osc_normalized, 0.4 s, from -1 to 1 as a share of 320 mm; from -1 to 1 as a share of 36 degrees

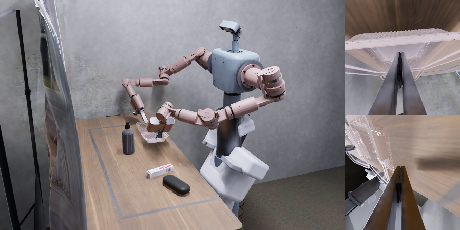R 409 -446 44, -28 57 -77, -5 -81 -58, 0. L 422 -182 37, 5 -59 -80, 99 -6 10, 0. Camera 995 1671 889, -33 -88 -34, -94 35 0

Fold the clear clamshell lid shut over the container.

[0.000, 0.013, -0.014, 0.045, -0.001, 0.006, 1.00, 0.001, 0.000, -0.016, 0.000, 0.000, 0.000, 1.00]
